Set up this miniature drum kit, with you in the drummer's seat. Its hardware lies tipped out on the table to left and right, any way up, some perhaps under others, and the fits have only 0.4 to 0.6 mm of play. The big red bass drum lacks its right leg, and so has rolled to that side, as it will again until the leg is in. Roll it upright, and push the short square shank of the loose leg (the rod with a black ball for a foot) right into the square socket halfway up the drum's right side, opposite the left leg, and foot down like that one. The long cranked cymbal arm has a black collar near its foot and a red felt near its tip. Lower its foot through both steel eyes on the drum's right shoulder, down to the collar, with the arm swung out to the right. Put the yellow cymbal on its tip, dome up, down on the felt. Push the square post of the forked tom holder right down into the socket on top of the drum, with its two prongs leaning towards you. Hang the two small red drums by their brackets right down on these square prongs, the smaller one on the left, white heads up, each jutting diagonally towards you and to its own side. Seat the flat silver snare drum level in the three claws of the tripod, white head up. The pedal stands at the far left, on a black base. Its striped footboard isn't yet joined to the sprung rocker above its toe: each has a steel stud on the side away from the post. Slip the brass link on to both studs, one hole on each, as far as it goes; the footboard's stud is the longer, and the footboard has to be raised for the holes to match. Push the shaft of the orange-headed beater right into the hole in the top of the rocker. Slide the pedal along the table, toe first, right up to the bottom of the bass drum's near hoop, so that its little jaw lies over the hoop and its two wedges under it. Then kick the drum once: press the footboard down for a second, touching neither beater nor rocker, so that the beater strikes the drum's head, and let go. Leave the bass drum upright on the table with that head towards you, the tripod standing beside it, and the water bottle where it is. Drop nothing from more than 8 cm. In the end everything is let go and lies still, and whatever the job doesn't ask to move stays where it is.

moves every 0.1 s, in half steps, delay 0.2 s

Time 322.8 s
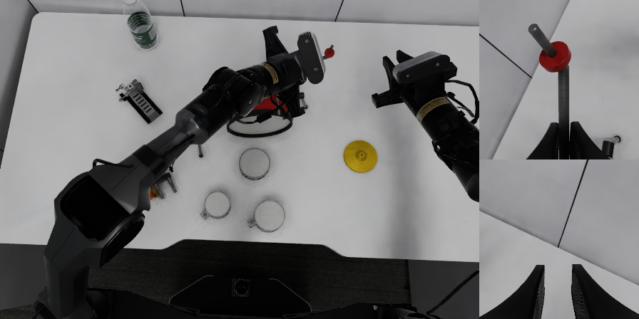C575 R568663347473538589590478537018 L529666345560560553534541416007

R453526493499472512500
R461522488497474512500
R465522486495476512500
R465524482495476514500
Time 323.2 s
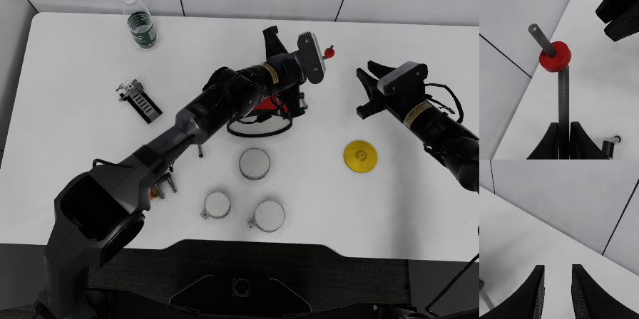C575 R558671346453535581582486555018 L529666345560560553534541416007

R473518488497482510500
R479512487497486508500
R481512489496488506500
R481510489496488506500
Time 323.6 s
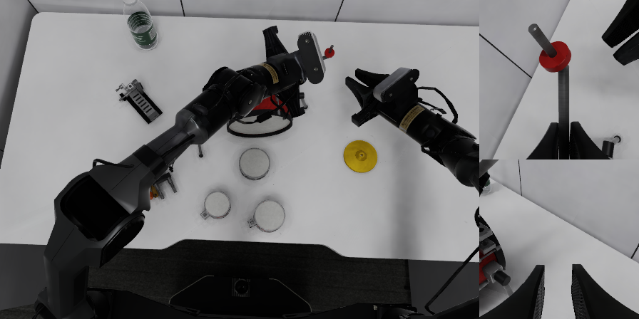C575 R553675343441534574576493564018 L529666345560560553534541416007

R483510489496488506500
R485508491496488506500
R487508491496490506500
R487508491496490506500
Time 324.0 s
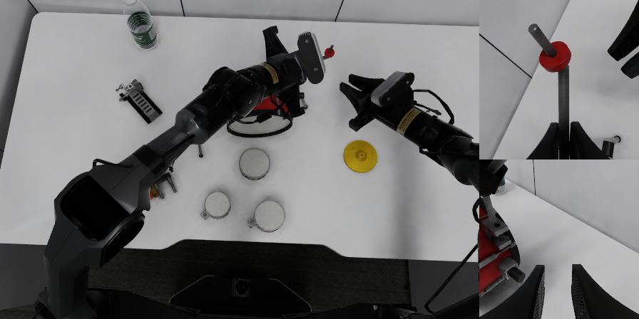C575 R551677342436533569573497569018 L529666345560560553534541416007

R488506493498492504500
R492504495498494502500
R496500498
hold
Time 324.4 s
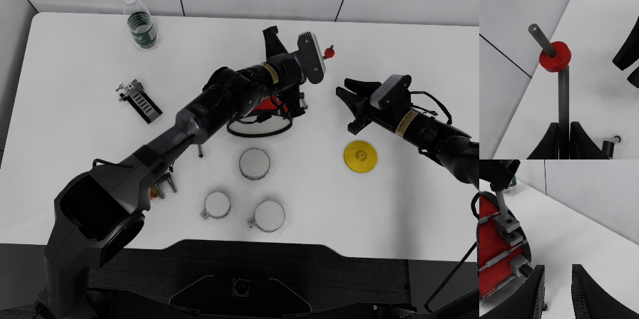C575 R549679340432533566569500572018 L529666345560560553534541416007

hold
hold
L502502502498502502494
L506504504496502506494
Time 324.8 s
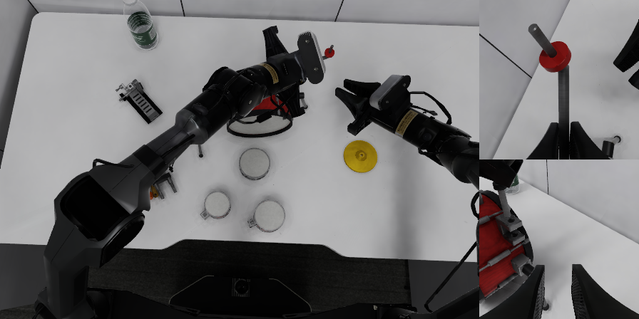C575 R549679340431533565569500573018 L529666345560560553534541416007

L506510504494502506494
L502526500495502508494
L498534496495502508494
L498534496494502506494
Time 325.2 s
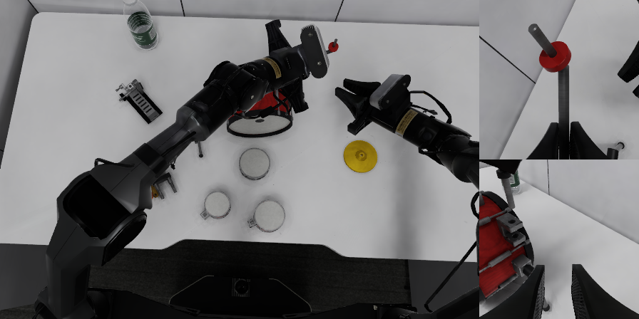C575 R549679340431533565569500573018 L530663346560559554534541416007

L498532496494502506494
L498534496494502506494
L498536496494500506494
L498536496494500506494
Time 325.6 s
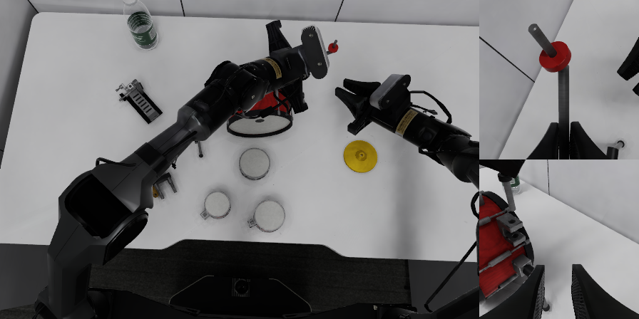C575 R549679340431533565569500573018 L530664347560560553534542416007

L498534496494500504494
L498532496496502506494
L498532496496502506494
L498530498496502504494
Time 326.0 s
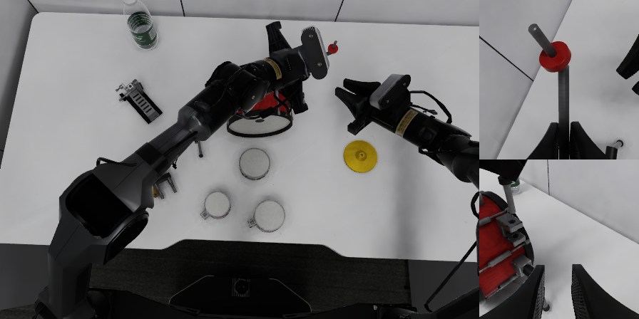C575 R549679340431533565569500573018 L530664346560560553534541415007

L498530498496500504494
L498524498
L498514500
L500504500
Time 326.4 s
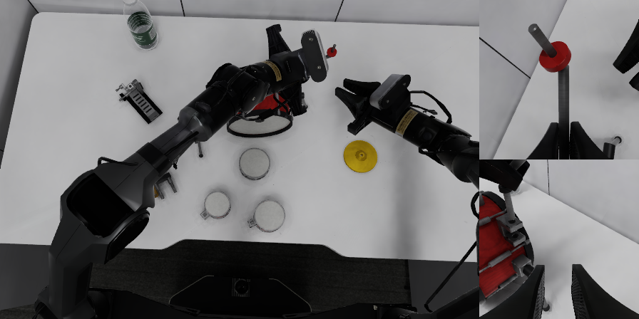C575 R549679340431533565569500573018 L530667346559561552533541415007

L498504500
L498504500
hold
hold
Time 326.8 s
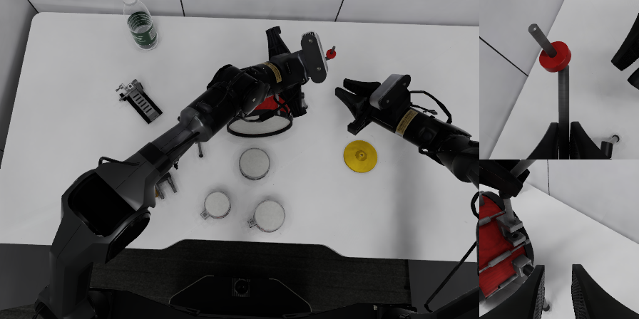C575 R549679340431533565569500573018 L530668346559562552533540415007

L500506500
L500510500
L500514502
L500516502
L500516500
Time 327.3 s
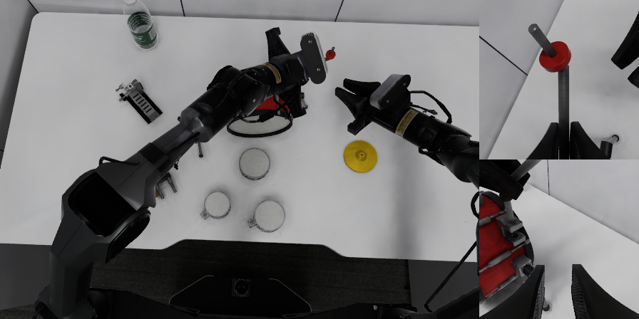C575 R549679340431533565569500573018 L530669346559562552533540415007

L500514500
L500514502
L500514500
L500514502
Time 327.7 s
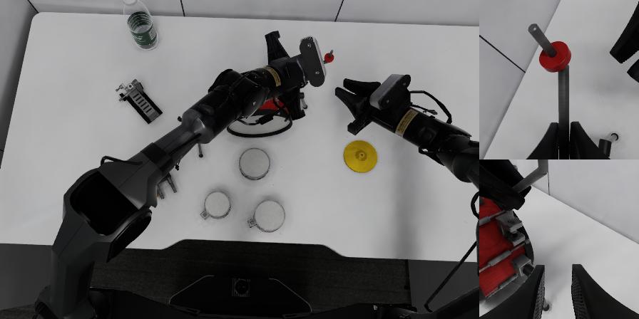C575 R549679340431533565569500573018 L530672346558562552533540415007

L500514502
L498516502
L498516502
L498512502
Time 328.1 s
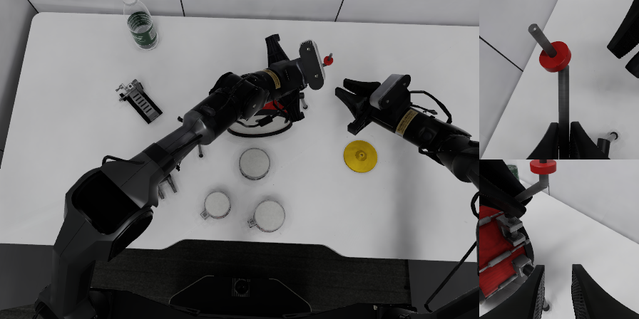C575 R549679340431533565569500573018 L530674346558562552533541415007

L498508502
L498506502
L498508502
L498510502
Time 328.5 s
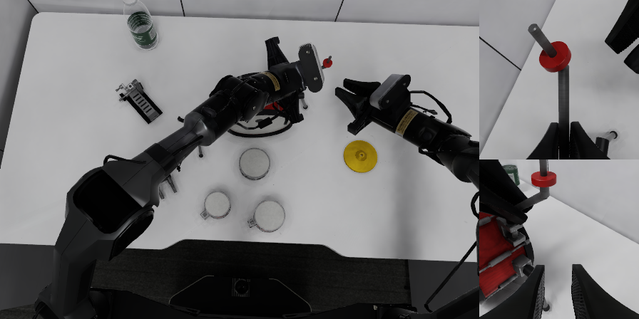C575 R549679340431533565569500573018 L530676346559562552533541415007

L498510502
L498512502
L498514502
L498516502
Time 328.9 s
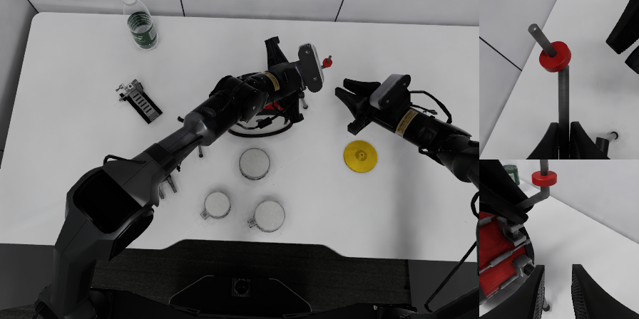C575 R549679340431533565569500573018 L530676346559562552533541415007

L498518500
L498518500
L500500500500500500494
hold
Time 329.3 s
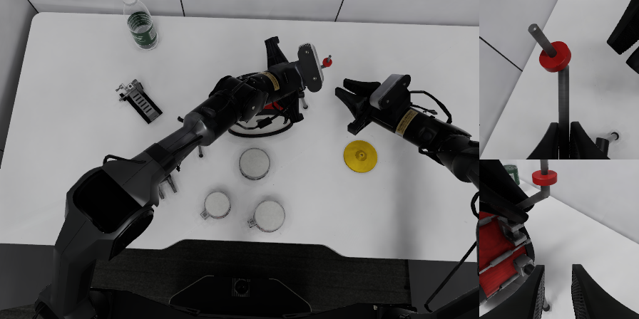C575 R549679340431533565569500573018 L530676346559561553533541415007

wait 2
L498504500498498500494
L494506500496498498494
L496506500
L496508500
L496512500
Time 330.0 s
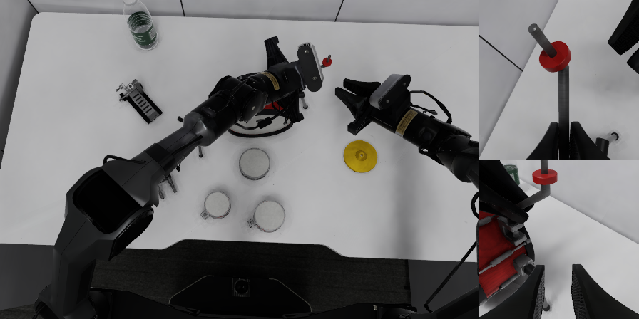C575 R549679340431533565569500573018 L530676346559561553534541415007

L496512500
L496514500
L496516500
L496518500
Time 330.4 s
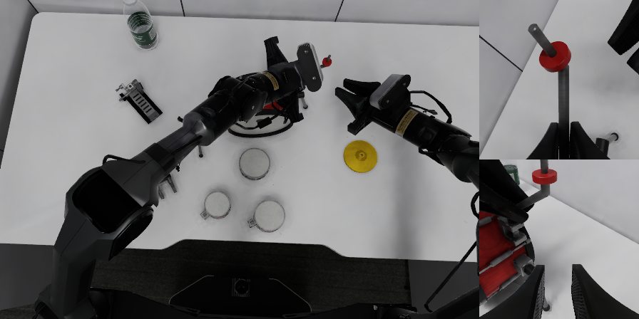C575 R549679340431533565569500573018 L530676346559561553534541415007

L496520500
L496522500
L496524500
L496524500
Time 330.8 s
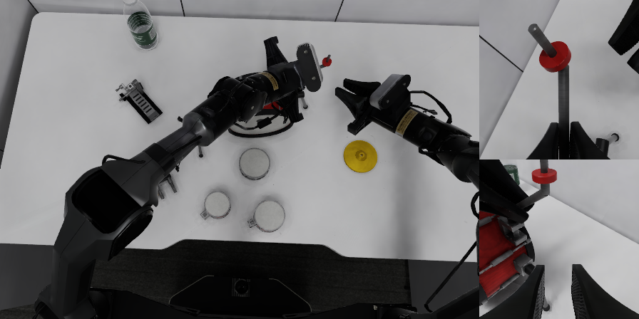C575 R549679340431533565569500573018 L530676346560560553534541415007

L496524498
L496524498
L496522498
L496524498
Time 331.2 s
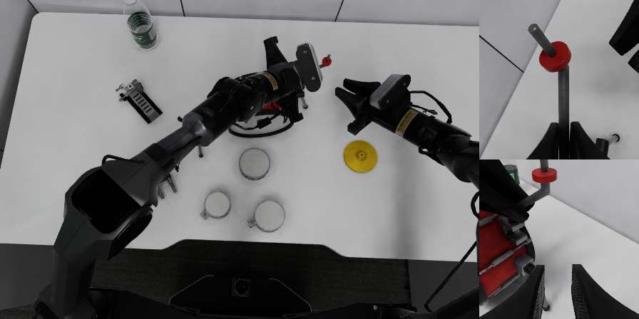C575 R549679340431533565568500573018 L530676346560560553534541415007

L496524498
L496524498
L496524498
L498522498495498508494
L498520496495498512494
L498520496493498510494
L498520496495500508494
L496520496494500506494
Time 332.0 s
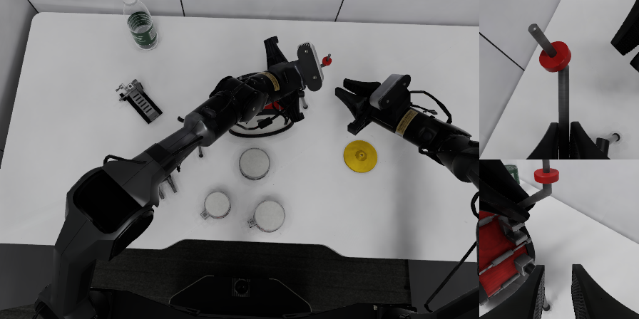C575 R549679340431533565568500573018 L530676347558561554535541416007

L496520496494500506494
L496520496494500506494
L498518496496502506494
L496518496496502504494
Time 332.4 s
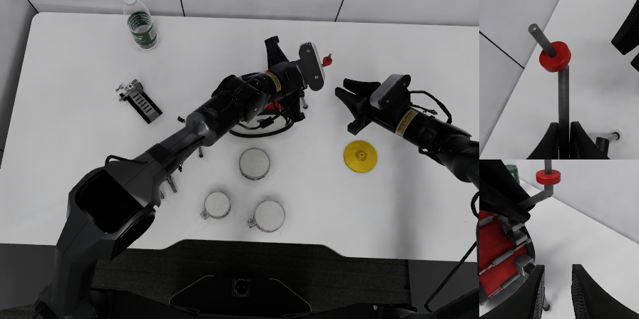C575 R549679340431533565568500573018 L530676347557562554535541416007

L496518494496502504494
L496516496
L498508496498502504494
L498502496500502502494
L498498498502502500494
L498502498
L498506496
L498508496
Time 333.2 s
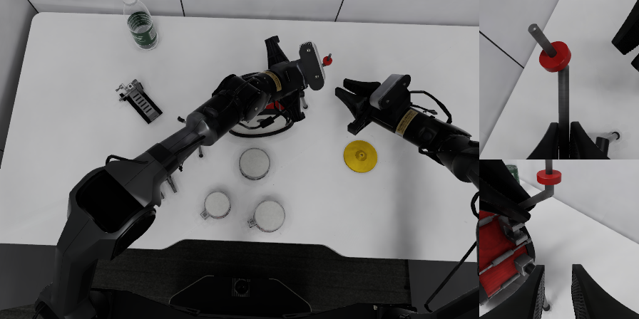C575 R549679340431533565568500573018 L530676347557562554535541416007

L498510498
L498510498
L498512498
L498514498
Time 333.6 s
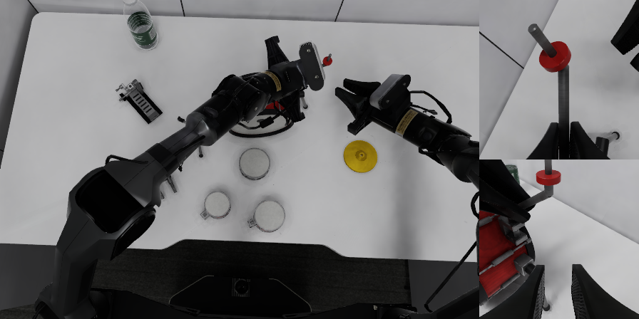C575 R549679340431533565568500573018 L530676347557562554535541416007

L498516498
L498518498
L498520498
L498520498
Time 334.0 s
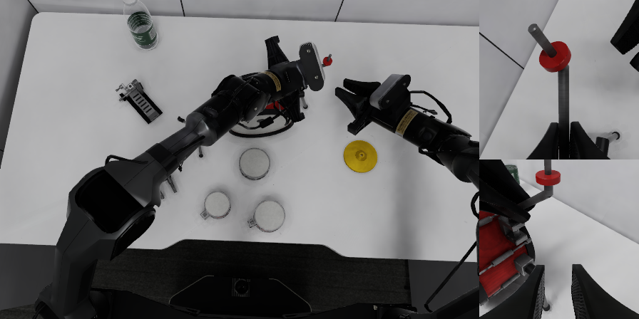C575 R549679340431533565568500573018 L530676347557562554534541416007

L498520498
L498518498
L498518498
L498520498
L498520498
L498520498
L498518498
L498512500
L500504500
L500504500500500500514
L500506500500500500513
L500504500500500500509
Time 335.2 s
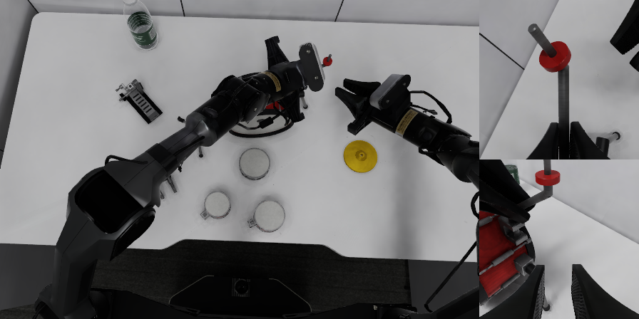C575 R549679340431533565568500573018 L530676347558562554534542416008

L500486504
L502478504506500496500
L502478504506500496500
R515520483492508495540 L491462489506498494500
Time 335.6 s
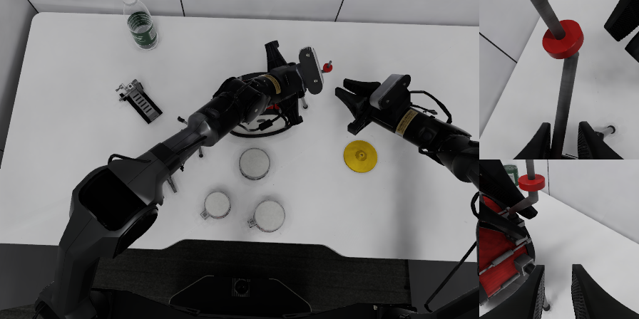C575 R549679340431533565568500573018 L530680346556564552533540415019

R532540466481516487540 L480448475503498492500
R532540468481516487540 L484450477503498492500
R540542463481520485540 L498452476503496484500
R541546455479522483532 L510456473504492476500
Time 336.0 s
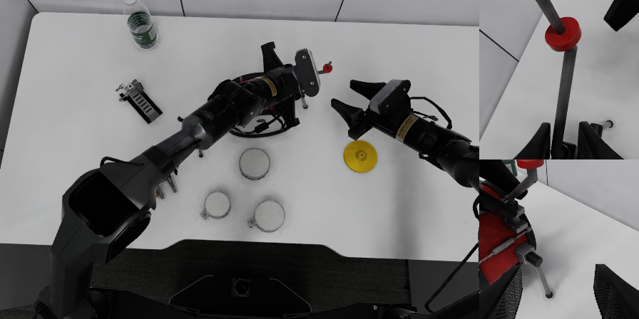C575 R551682337434538565571502570058 L527677344556564553533541415019

R537540458481520485516 L516460475504492476500
R541542455479520483500 L524460474504490468500
R545542449479520483500 L530458474504490464500
R541540451479520483500 L529460478504490464500
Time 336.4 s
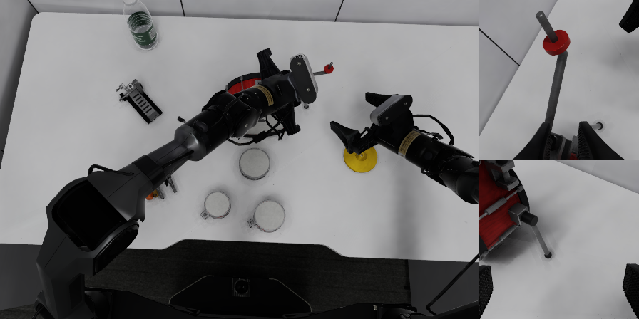C575 R556689330444550566577504563097 L528674339559559554539538416019

R541542445479520483500 L527458476504488464500
R542544439479520483500 L524456474504488462500
R542540439479518483500 L521456477504488462500
R544540435479520483500 L518456473504490462500
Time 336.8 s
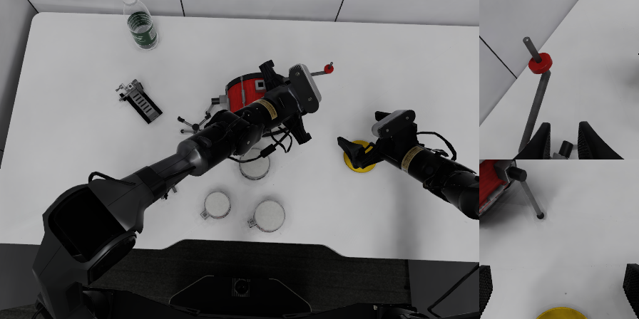C575 R562695322455562564583504555097 L532672335565550558549531418019

R544538433479518483500 L514456473506490464500
R540538435479516483500 L510456473506492466500
R531528452483514487500 L509458481504492472500
R520516471491508491500 L503456478502490468500
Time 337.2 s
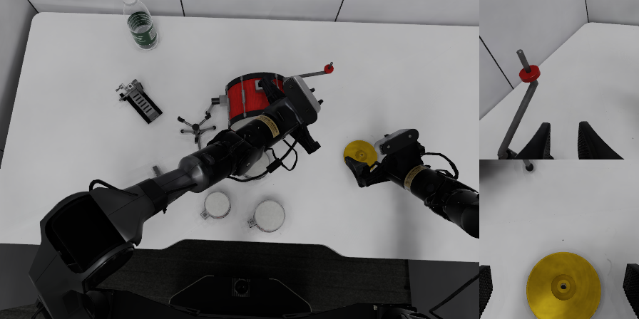C575 R568702312466572560588502547097 L534670330569539562558523422019

R511508485496504494500 L500456474502490466500
R507502492 L498456472502490464500
R508502493 L498458476502492466500
R508502493 L497460482502492470500
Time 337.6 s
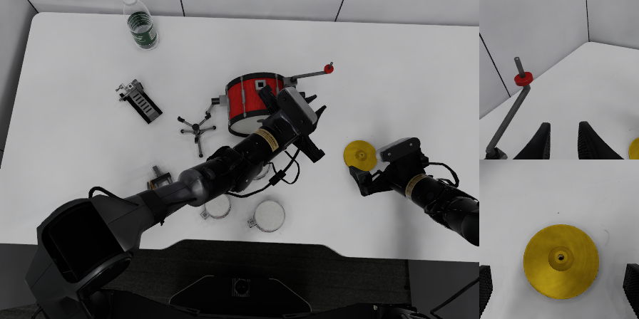C575 R570704308470576558590502544097 L534668325571529564563515424019

R508502493 L495462484502492474500
R506502494 L495464486503494478500
R504502494 L493464486503494478500
L493466486503494478500
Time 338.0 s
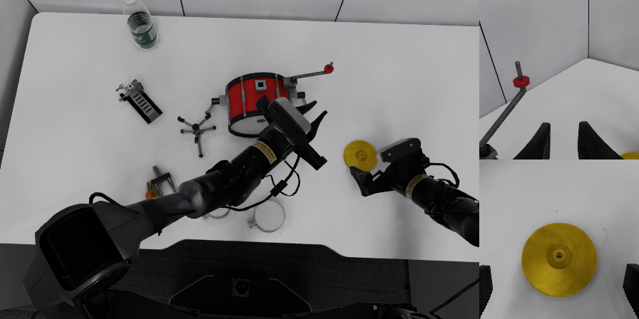C575 R570704307471576558590501544097 L534665322571521567567507426019

L495468488503494480500
L498470494503496484500
L498472498503496488500
L498474500503498492500
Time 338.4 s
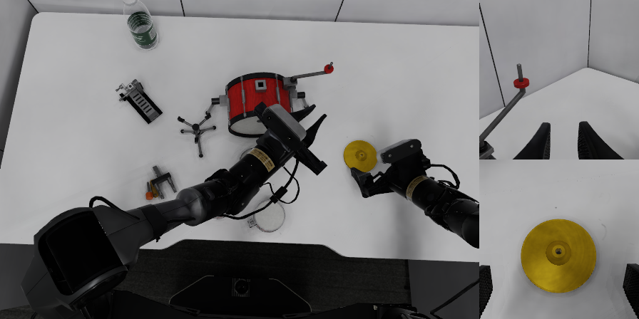C575 R571704307472577558590501543097 L533664320571516568569502427019

L498476500503498492500
L498476500503498492500
L500480500502498494500
L500488500
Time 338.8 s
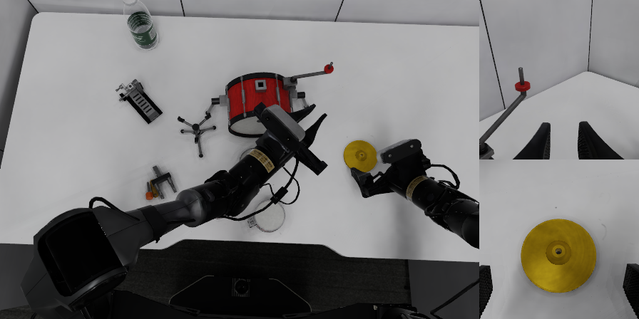C575 R571704307472577558590501543097 L533663319571514569569501428019

L500494502
hold
hold
hold
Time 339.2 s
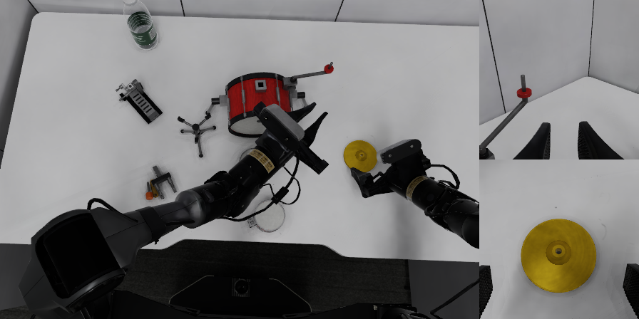C575 R571704307472577558590501543097 L533661319571513569570500428019

R495512510
R491526521
R488536527
R486536531
R488526527
R488520525
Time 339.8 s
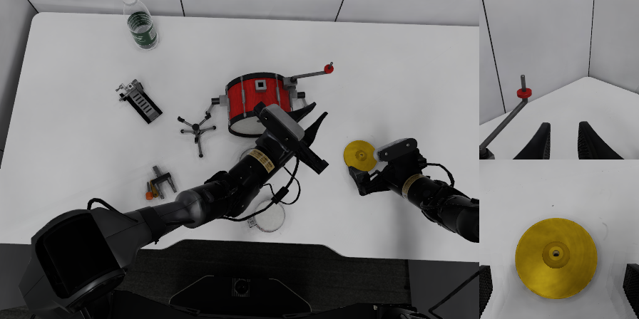C575 R571708309473577557591501542097 L533661319571513569570500428019

R485516523
R483514521
R483512521504498502500
R483512521504498502500
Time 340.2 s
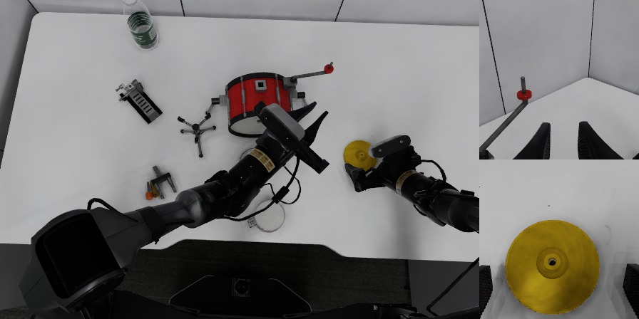C575 R570712311474578557591500541097 L533661320571512569570500428019

R485512521504498502500
R485512521504496504500
R487508517504496504500
R487504515504496504500
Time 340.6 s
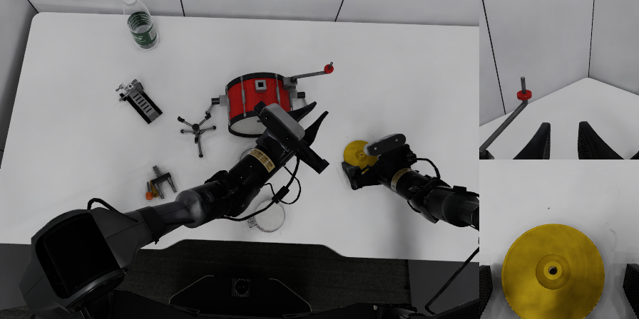C575 R569715313475578557591500541097 L533661320571512569570500428019

R489500513
R489498511
R491498511
R491498509
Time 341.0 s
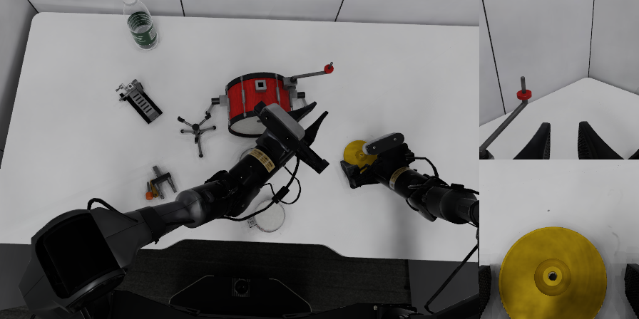C575 R569716314474578557591500541097 L533661320571512569570500428019

R490498507
R492500505
R496500502
hold
